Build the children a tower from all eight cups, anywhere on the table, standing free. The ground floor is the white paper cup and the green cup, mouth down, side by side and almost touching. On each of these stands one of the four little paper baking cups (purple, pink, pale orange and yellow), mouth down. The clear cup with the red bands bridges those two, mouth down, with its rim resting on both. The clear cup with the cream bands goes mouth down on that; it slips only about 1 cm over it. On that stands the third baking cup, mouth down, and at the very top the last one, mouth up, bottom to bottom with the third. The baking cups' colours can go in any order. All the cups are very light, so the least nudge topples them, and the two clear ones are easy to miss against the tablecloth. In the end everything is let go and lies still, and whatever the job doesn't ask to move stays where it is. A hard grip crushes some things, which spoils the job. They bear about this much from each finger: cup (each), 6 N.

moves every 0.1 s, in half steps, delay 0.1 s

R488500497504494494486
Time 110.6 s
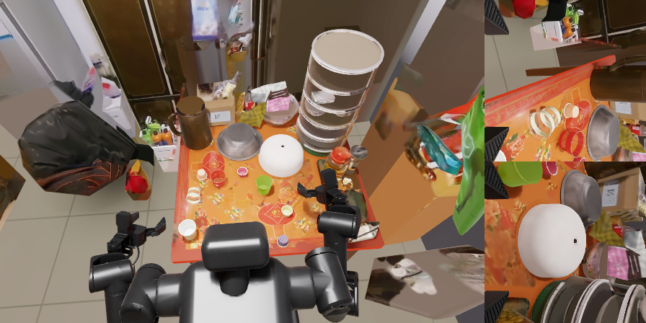C555 R561765413472557577594498535108e567759290 L397769375517558579598499480108e404753248

R475502492505488488486
R454506481508478477488
R440506477512472469494
R423512468515464463500
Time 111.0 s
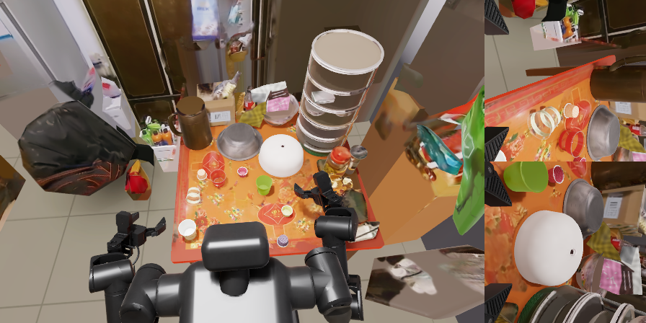C555 R555764412471556578588485544095e571757286 L397769375517558579598499480108e404753248

R415514462517460459500
R411518459519458458500e571458454
R409514459519458458500e574454470
R412518457519458456500
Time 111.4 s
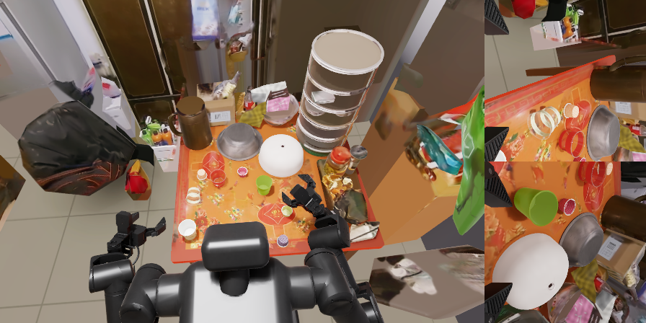C555 R537765405465554577561450562094e584750276 L397769375517558579598499480108e404753248

R410514457521458458500
R412516455521458458500
R412514457521458458500
R410512457523458458500
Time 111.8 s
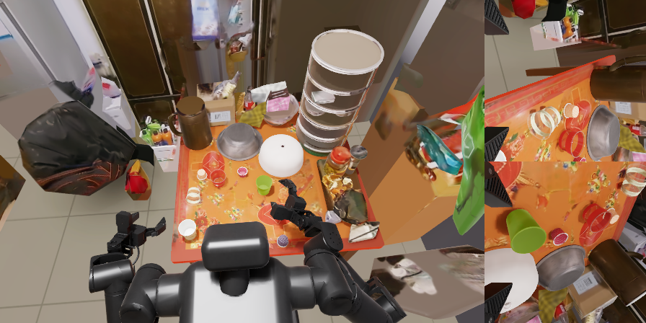C555 R523767399461553575528429565094e594743278 L397769375517558579598499480108e404753248

R411508459525458460500
R411510459525458460500
R417512460525460460500
R417512460525460460500
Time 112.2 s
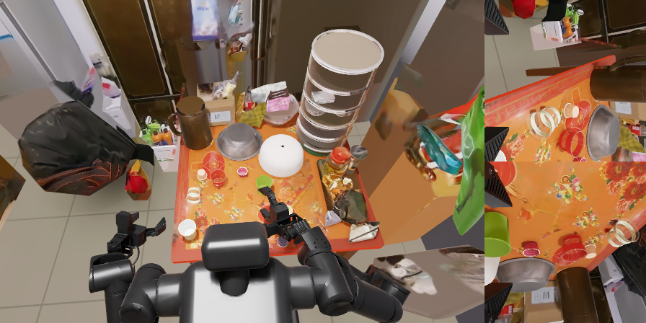C555 R506768391455552573487415552094e600738286 L397769375517558579598499480108e404753248

R417512460527460460500
R419510460527460462500
R419510460527462462500
R419508464529462464500
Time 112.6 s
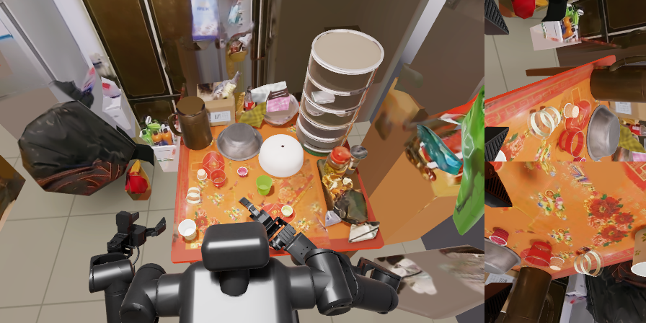C555 R488770382450551570446419521094e597741295 L397769375517558579598499480108e404753248

R417508462529460464500
R421508464531462463500
R419506464531462465500
R419508462531462463500
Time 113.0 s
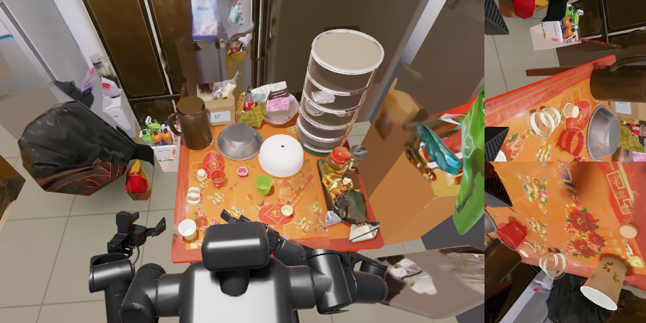C555 R471772374445551566425435487094e591745304 L397769375517558579598499480108e404753248

R419506464533460463500
R417506464533460465500
R417506466534462467500
R415506464534462469500
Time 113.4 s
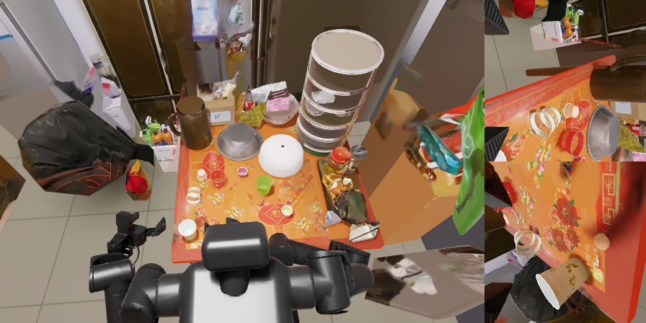C555 R458774367441551562419460456094e582748313 L397769375517558579598499480108e404753248

R417506466536462469500
R426508472532466471500
R432508477526470476500
R447510490519480484500
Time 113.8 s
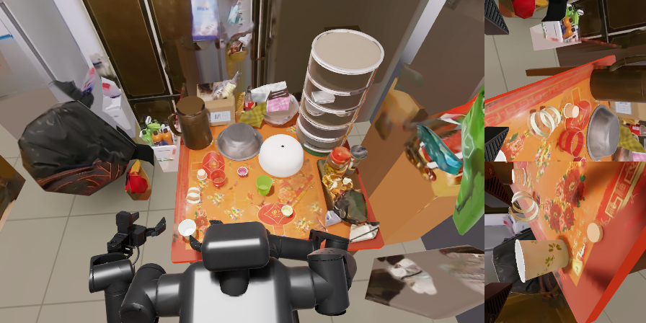C555 R442777361436551558429490431094e569749324 L397769375517558579598499480108e404753248

R460510499513488491500
R480508498506494496500
R492502497
hold
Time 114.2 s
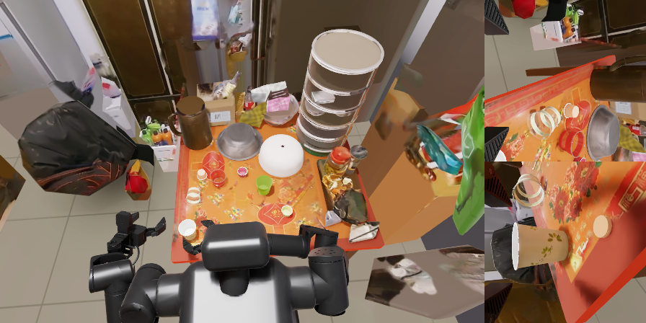C555 R436778360435550557434500425094e562749329 L397769375517558579598499480108e404753248

hold
R488510503
R479518508
R469526518
R464528529
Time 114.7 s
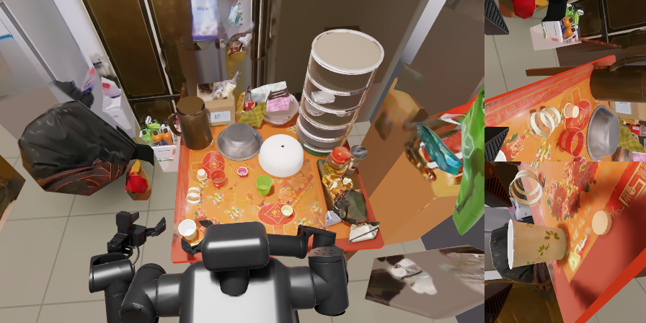C555 R432781362435550557434500425094e559749329 L397769375517558579598499480108e404753248

R470524526
R476518522
R483510513500500498488
R491506509500500500488
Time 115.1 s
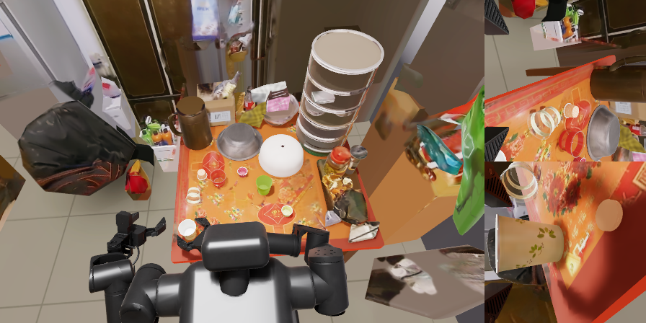C555 R427786366435550557434500425093e555749330 L397769375517558579598499480108e404753248

R494502504500500500480
R498502502500500500485
R498500498500500500491
R500498500
